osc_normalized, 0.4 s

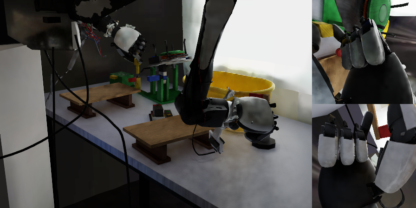R 385 -298 75, 71 64 -29, -68 74 -4, 32, tips 33 103 75, 35 46 80, 22 77 10, 38 76 -3, 52 74 -17. L 505 365 134, 19 2 -98, 13 -99 0, 17, tips 33 -90 72, 34 -46 74, 21 -71 12, 36 -70 -1, 51 -70 -13. Camera -400 -886 438, 60 74 -30, 78 -63 0

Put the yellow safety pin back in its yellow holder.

[0.000, 0.000, 0.000, 0.000, 0.000, 0.000, 0.20, 0.000, 0.000, 0.000, 0.000, 0.000, 0.000, 0.000, 0.000, 0.000, 0.000, 0.000, 0.000, 0.000, 0.000, 0.000, -0.001, 0.000, -0.076, 0.003, 0.016, -0.013, 1.00, 0.000, 0.000, 0.000, 0.000, 0.000, 0.000, 0.000, 0.000, 0.000, 0.000, 0.000, 0.000, 0.000, 0.000, 0.000]
